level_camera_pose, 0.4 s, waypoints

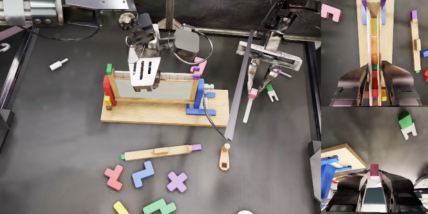R 233 632 343, -22 76 -61, 94 -1 -35, 15. L -21 567 338, 16 99 -2, -6 -1 -100, 19. Camera 699, -1 90 43, 100 1 0
R558658336478576439594499465015 L495642334516599498494499400019

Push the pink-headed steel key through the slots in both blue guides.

R558651335478582447596507472000 L494644334512599497494498400000
